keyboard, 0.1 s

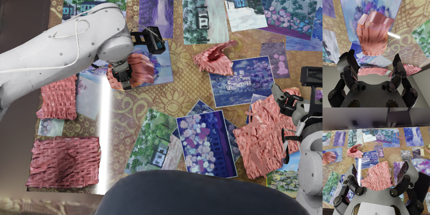R 316 823 226, 4 56 83, 100 0 -5, 121. L -106 969 311, 0 100 0, 33 0 -94, 97. Camera 1029, 0 98 21, 100 0 0

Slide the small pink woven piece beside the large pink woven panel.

L> d1 r1 w1 x1
